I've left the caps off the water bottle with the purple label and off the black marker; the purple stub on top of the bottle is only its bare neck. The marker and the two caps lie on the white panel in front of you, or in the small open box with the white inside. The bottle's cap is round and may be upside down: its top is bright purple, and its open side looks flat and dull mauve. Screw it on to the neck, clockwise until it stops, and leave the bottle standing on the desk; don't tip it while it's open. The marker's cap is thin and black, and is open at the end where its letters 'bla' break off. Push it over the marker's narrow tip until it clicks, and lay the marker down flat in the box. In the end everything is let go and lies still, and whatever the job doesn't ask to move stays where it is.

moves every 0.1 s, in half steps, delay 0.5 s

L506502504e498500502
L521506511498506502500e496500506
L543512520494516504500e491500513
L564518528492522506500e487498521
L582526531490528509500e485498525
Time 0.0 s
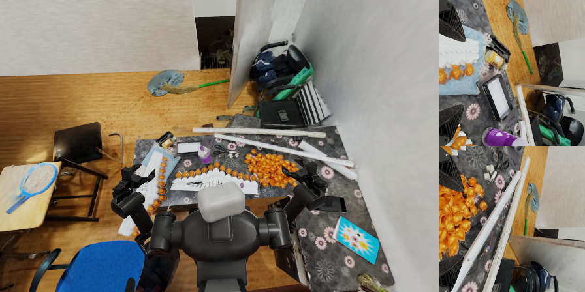C566 R614771341466556575591500541093e582767239 L395773335529557577593502464093e424764225

L600532530487532511500e484498529
L610538526485536513500e480496533
L619542519485540515500e480494533
L620550505483542519500e480494533
L618556491481544523500e480492533
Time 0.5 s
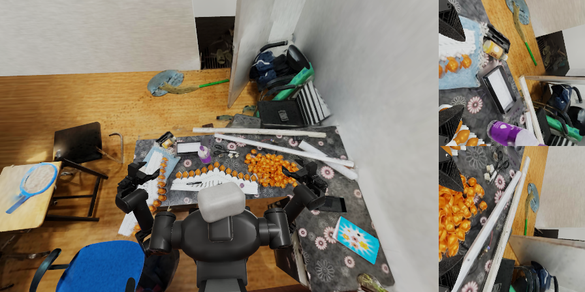C566 R614771341466556575591500541093e582767239 L404776339534562571589504454093e423764228

L613560479481544523500e478490533
L602564466481544525500e478490531
L588566455482542527500e480490529
L575564446482540527500e481488525
L559562440482538527500e481488523
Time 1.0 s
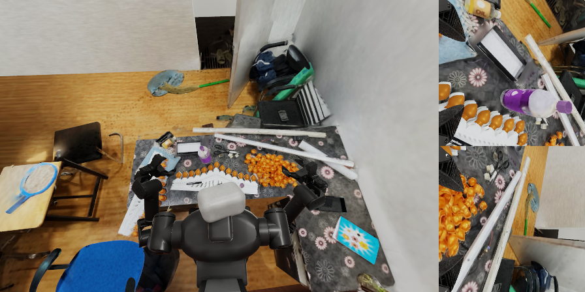C566 R614771341466556575591500541093e582767239 L431787343543576548568507427093e418762236

L545560439484534527500e483488519
L531554440487530525500e483490515
L521546445489526521500e485490511
L511536453491520519500e488492509
L506526466493516514500e492494508
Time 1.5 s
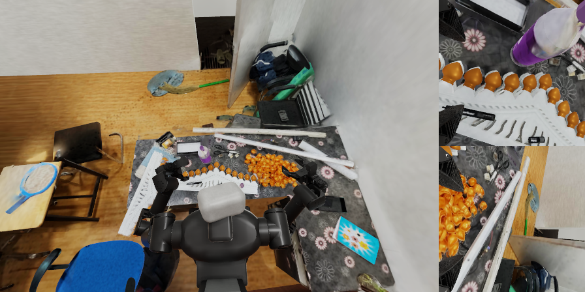C566 R614771341466556575591500541093e582767239 L453803332535591520536506407093e413760242

L503516478494510506500e494496504
L500506492e496498502
hold
hold
hold
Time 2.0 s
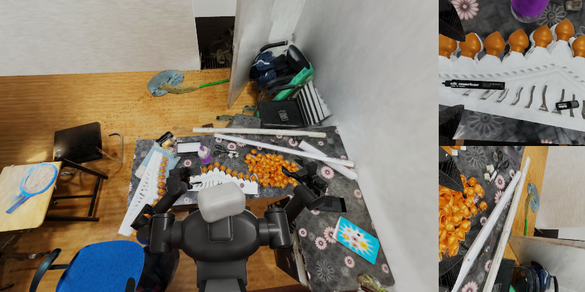C566 R614771341466556575591500541093e582767239 L458815318519598503513501401093e409758245

hold
R492502504500498500500e500500502
R473508514498490498500e500500504
R444516527498480496500e502500508
R414522537498470494500e503500512
R386532541496462492500e503500514
R362540538495454490500e505500518
R341546529495448490500e503498518
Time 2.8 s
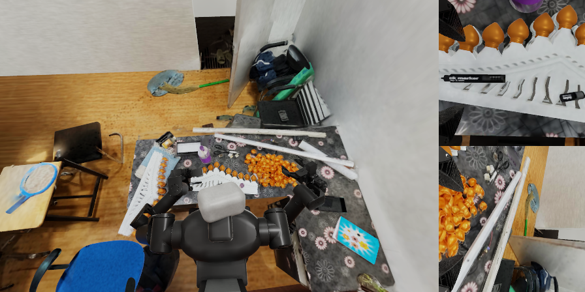C566 R613771341465557575591500542093e582767239 L458816317518598502511500401093e409757246

R327554514493444488500e503498518
R319562497493442488500e503498518
R316566475495440488500e501498516
R321570452493438488500e501498514
R332574432493438488500e503498514
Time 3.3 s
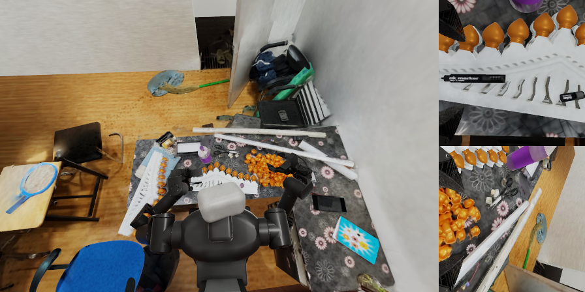C566 R582780351445562556569496572093e583767243 L458816317518598502511500401093e409757246

R347572417493442488500e503498510
R366570406493446490500e502500508
R388564402496450492500e502500506
R412558405496456492500e502500504
R433548418496464492500e502500504
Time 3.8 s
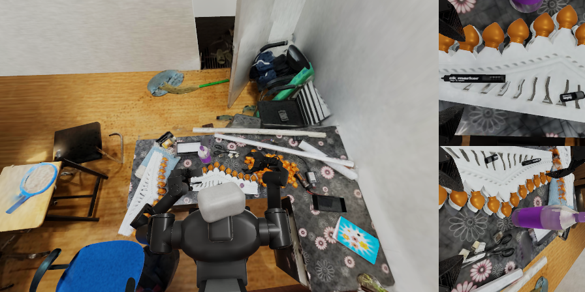C566 R541795345433570523527495596093e583766246 L458816317518598502511500401093e409757246

R454534437498474494500e502500504
R476520461498484498500e502500502
R493510484500494500500e502500500
R500502498
hold
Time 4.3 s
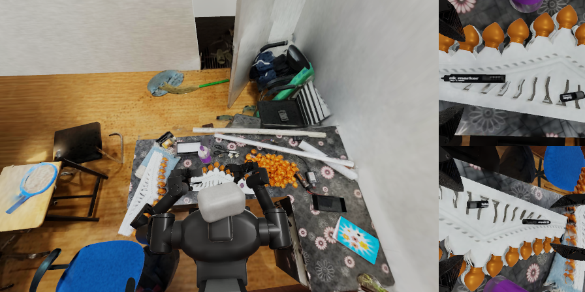C566 R512811322435576490483499599093e584766248 L458816317518598502511500401093e409757246

hold
hold
hold
R500504496498500498460 L500504496500500500460
R500506494498500498460 L500506492500500500460
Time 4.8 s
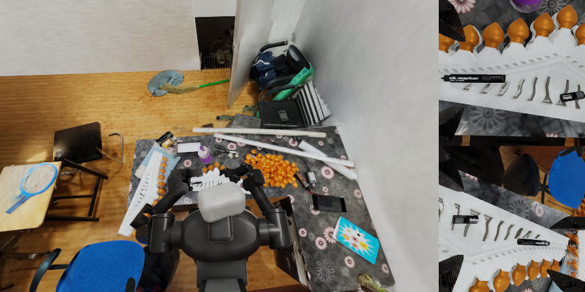C566 R507815315438576484474499596093e584766248 L458816317518598502511500401093e409757246

R498504494500498500460e525492511 L499508488500500500460
R498504494500498500464e531490512 L499506490500500500466e476484507
R500504496502498500480 L497506490500498500480e473480512
R496502496502498500489 L496502494502500502489
R500506496 L502504496
R500508500e514494507 L502508498
R500510500e515494509 L502510498e489490511
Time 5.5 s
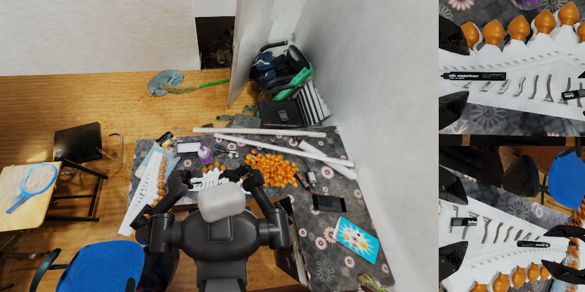C566 R507816314438577483474500596052e586765249 L458817316518598501511499401051e408757245

R502508502 L502512498e487488513
R500508500 L498508502
R500508502 L500508500
R500510502 L500508500
R500510502 L502510498
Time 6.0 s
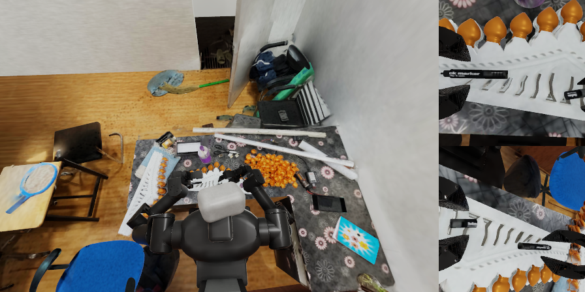C566 R506817313438577483473500596037e589764250 L458819315518598502512500401036e405754246

R500504502 L502508498e492492508
R498500500 L502504498e491492511
hold
hold
hold
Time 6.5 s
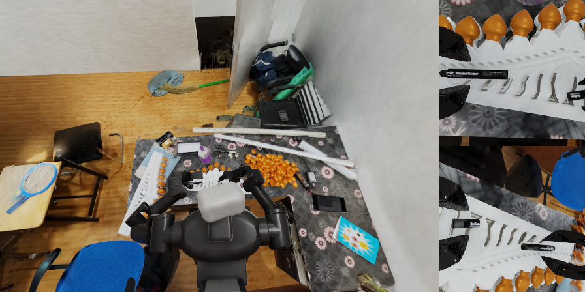C566 R507820313439577483473500596037e589764250 L458821315517598502512500401036e403753247

R498500502500500502463 L502498500500502500464
R500500502500500502463 L500498500500500500464
R502500502500502500473 L500500500500500500474
R502500502500502500487 L502500498500500500488
R500500500500500500487 L502500498500500500488
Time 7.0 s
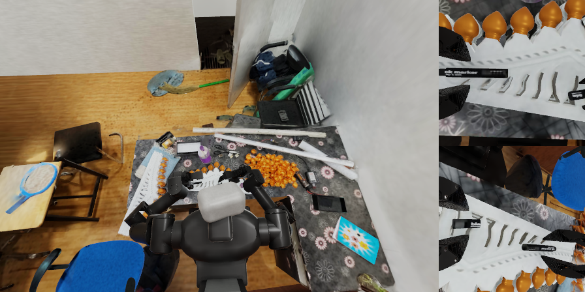C566 R506820313439577483472500596037e589764250 L458822315517598502512500401036e402752248

R500500502500500500487 L502500498500500500488
R500488502 L500488500
R500476502 L500476500
R500468504 L500470502
R502468504 L502470500
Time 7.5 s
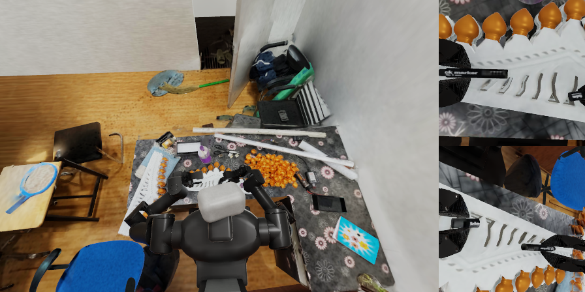C566 R506820313438577483473500596014e590764250 L458821315517598502512500401013e402752249

R502478504 L502478500e485482519
R502490504e513494509 L500490502e487486517
R504498504e513494509 L498496502
hold
hold
hold
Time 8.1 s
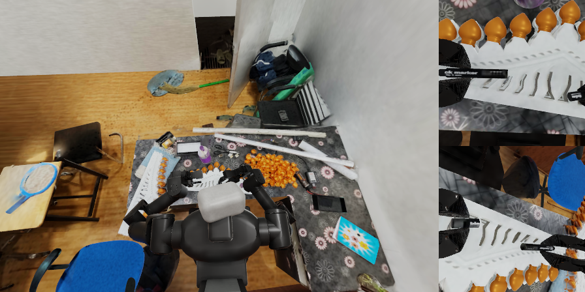C566 R506814313438576482473500596015e590764250 L458816315518598502512500401013e401751250

hold
L494500504502502502490e498498498
L477500511506504506490e489492491
L451500521515508511490e481486479
L428496528523512519490e470476466
L412488533527518524490e464466460
L406478538530526528490e457456458
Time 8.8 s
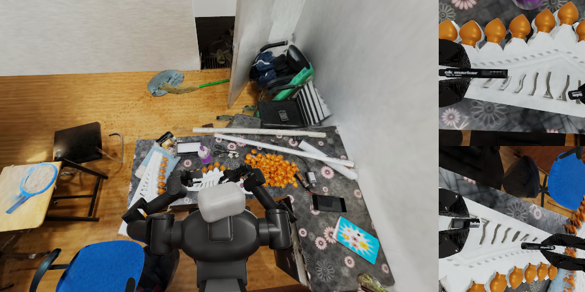C566 R506813313438577483473500596015e591763251 L458815315517599502511501401013e398748251

L406468540532534534490e453446459
L416456539534542538490e454436461
L438448536532552538490e454426467
L466446530528562538490e457420477
L497450520524570539490e461416488
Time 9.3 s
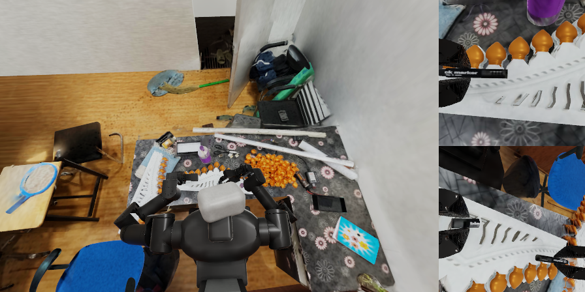C566 R506813313438577483473500596015e591763251 L442813323504598520497520402013e392742245

L528460502518576537490e466414502
L557474483512582533490e471414514
L578490461506586530490e477418525
L585506439498586526490e486426535
L584518421493582522490e490436543
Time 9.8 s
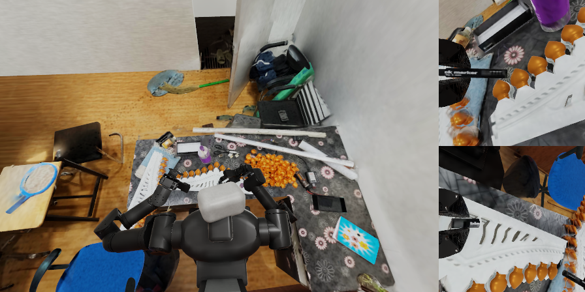C566 R506813313438577483473500596015e591763251 L428800334490585552443538427013e381725238

L577526411491576519490e497450546
L564532402487570517490e502464540
L551526409487560513490e504472542
L537522422489548511490e504478540
L525518440490534507490e506486530
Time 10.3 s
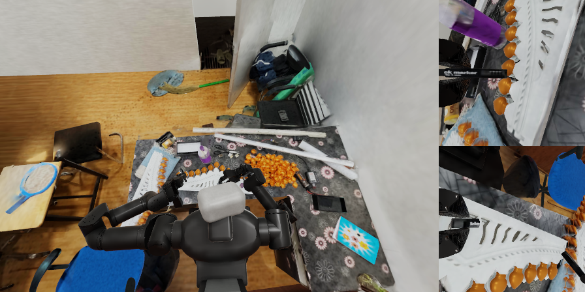C566 R506813313438577483473500596015e591763251 L446796326513580558403521493013e375705243

L514510463494520502490e503492518
L503504486498508502490e500498506
L500502496
L500500500
hold
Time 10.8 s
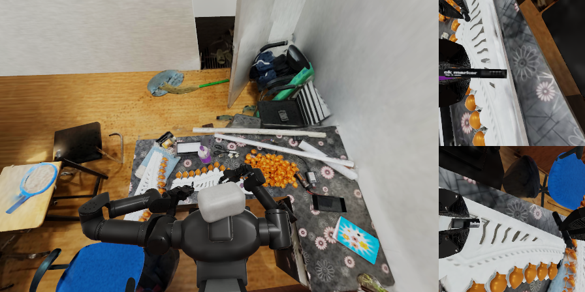C566 R506813313438577483473500596015e591763251 L460802304530588537411512544013e375696253

hold
R496498504504498500490e498500504
R483490517514490501490e497498516
R466478534528480502490e496496530
R451466547542472502490e495494544
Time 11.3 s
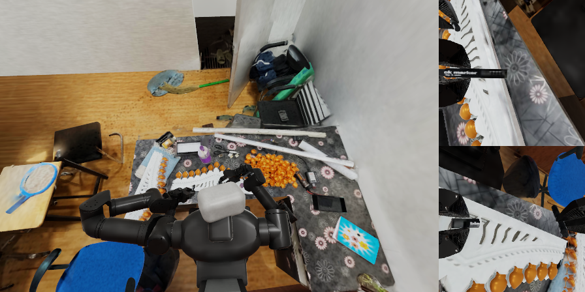C566 R506813313438577483473500596015e591763252 L462803301531589534414511549013e376695255

R435454550552464503490e493490554
R422444545558456505490e492486561
R420440535560452504490e492482567
R417438519560448504490e492478569
R422444503558444505490e492474569
R431454486554442503490e494470564
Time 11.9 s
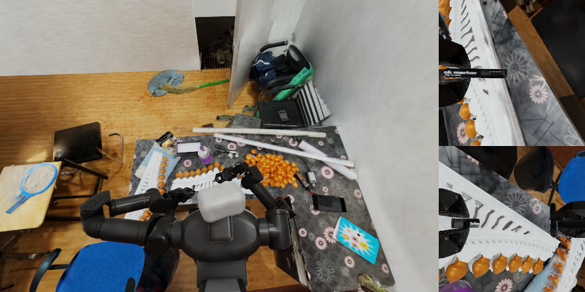C566 R496807322439579494455471584015e590762260 L462803301531589534414511549013e376695255

R446468475548446499490e493470558
R460478468540450498490e495472550
R474488467532458498490e496474542
R485496475522470499490e498480530
R493500484512482497490e497488518
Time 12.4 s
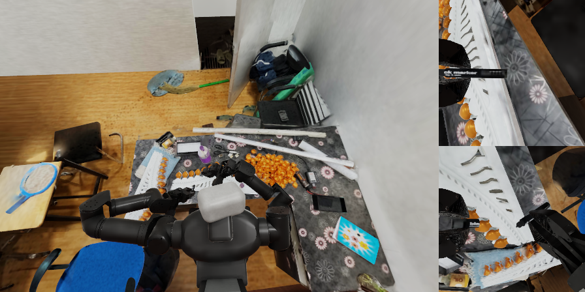C566 R477793326435576505430437535015e589757274 L462803301531589534414511549013e376696255

R498500496506492498490e496494508
hold
hold
hold
hold
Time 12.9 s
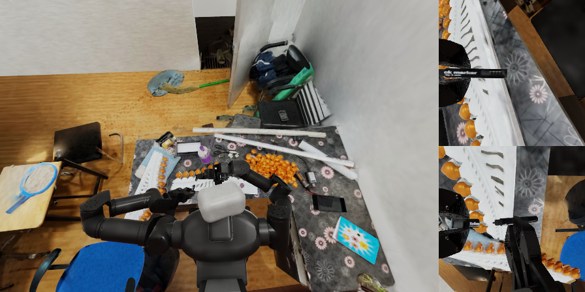C566 R469789318434575502425434488015e588751285 L462803301531589534414511549013e376696255

hold
hold
hold
L502498504
L504498508
L505496510
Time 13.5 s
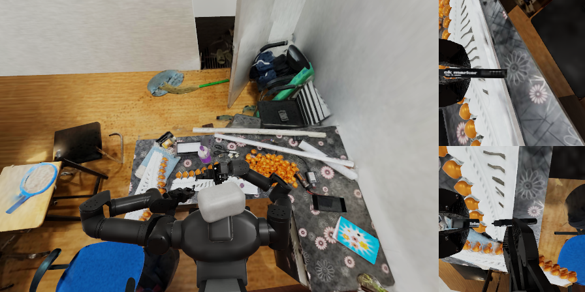C566 R469789318434575502425435485015e588750286 L462803301531589534414511549013e376695255

L502498508
L500496508
L500496508
L503492512
L507488518
L509486519
L509484519
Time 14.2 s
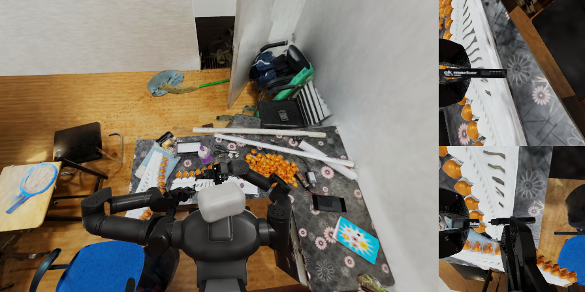C566 R469789318434575502425435485015e587750286 L463802302531589534414512549013e377694258

L509484521
L509484523
L507488516
L505492510
L500498504
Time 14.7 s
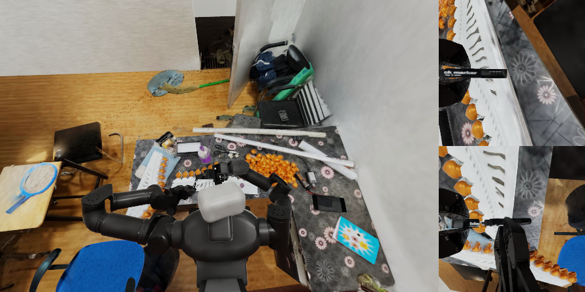C566 R469789318434575502425435485015e587750286 L464800305531589533413511549013e378692261

L500498504
hold
hold
R498504494 L504494508
R495508488 L507490512
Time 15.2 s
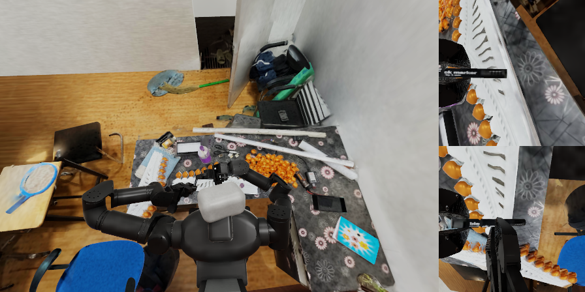C566 R469789318434576502425435485015e587750286 L465798308531589534413511549013e379689265

R493510484 L507488516
R495510484 L509488516
R493512480 L511486519
R493514476 L513482521
R492514472 L513482521
R494514474 L513484517506502496490
R494512474 L513482519506502496490
R497510478 L513484515506500496490
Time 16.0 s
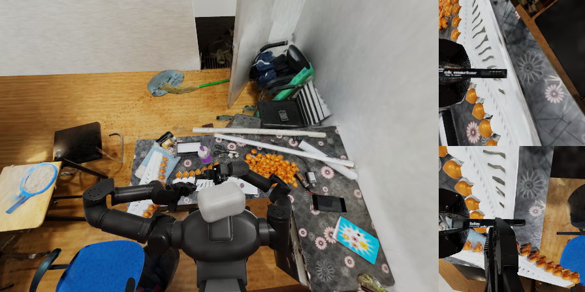C566 R468789318434575504425435486015e587751285 L465798308529590532413511548013e380688266

R499508480 L513488513506500496490
R499506482 L511490511506500496490
R499504486 L508492508506500496490
R501502488 L506494506
R502502492 L506496504
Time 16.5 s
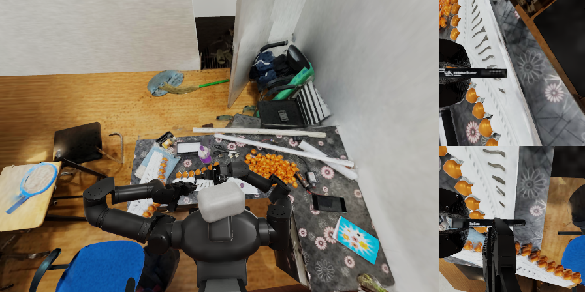C566 R468790318434575505425435486015e587751284 L464798309529590531413511548013e380688267

R502500494 L504496504
R502498496 L502498502
R502498500 L500500498
R502496502 L500504496
R502496504 L498504496
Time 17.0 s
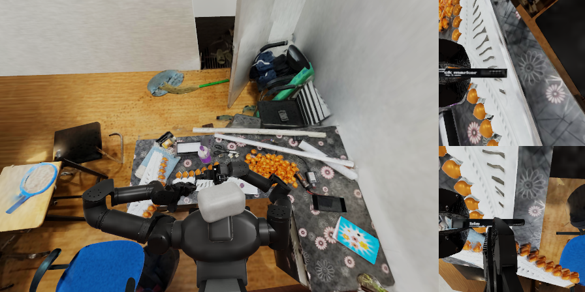C566 R468790318434575503425435486015e587751285 L465798308530590533413511549013e379689266

R502496504 L498504494
R502496504 L498504496
R502496504 L498504496
R500496504 L498504496
R500496504 L498504496
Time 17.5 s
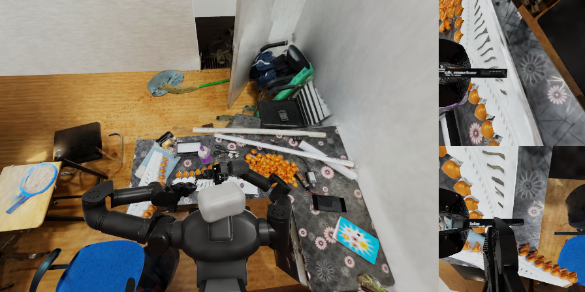C566 R469789318434575502425435485015e587751286 L465798308531589534414511549013e379690264

R500496502 L496504496
R500496502 L496504496
R500496502 L498504496
R500498504 L496504496
R500496504 L496504496
R500496504 L496504496
R500498504 L496504496
R500498504 L496504496
R500496504500502500540 L496504496
R500496504500502500540 L498504496
R500500502500500500540
R502506500500500498540 L502496506
R502506500500500498540 L502496506
R502506498500500498532 L502496506
R502506498500500500518 L502496506
